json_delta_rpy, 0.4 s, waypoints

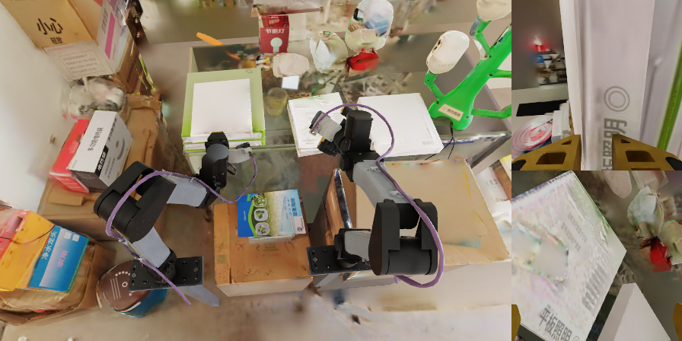R 366 -273 151, 86 3 -51, 45 -53 72, 92. L 379 81 123, 97 -5 -24, -24 0 -97, 14. Camera -168 -7 896, 47 -2 -88, -8 -100 -2

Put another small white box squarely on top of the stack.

{"right": {"position": {"x": -25.2, "y": -2.2, "z": -7.7}, "rotation": {"roll": -14.5, "pitch": -7.6, "yaw": 8.2}, "grip": 1.00}, "left": {"position": {"x": 41.9, "y": -6.9, "z": -0.5}, "rotation": {"roll": 1.5, "pitch": 1.1, "yaw": -1.0}}}
